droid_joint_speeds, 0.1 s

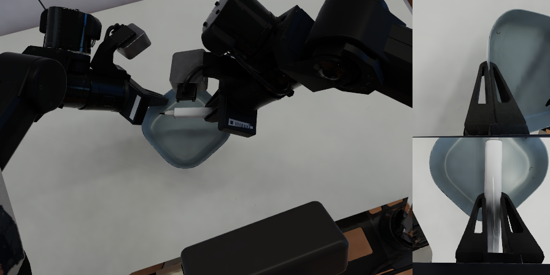R joints 47 113 -120 67 10 -20, 264 -13 178, 17 46 -87, 94 -35 0, 15. L joints -29 118 -103 49 -36 21, 332 54 122, -1 -71 -70, -83 -39 41, 3. Camera 80 53 650, 30 -9 -95, -30 -95 0

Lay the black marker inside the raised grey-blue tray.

[0.00, -0.10, 0.74, -0.73, 0.07, -0.01, 1.00, 0.00, 0.00, 0.00, 0.00, 0.00, 0.00, 1.00]
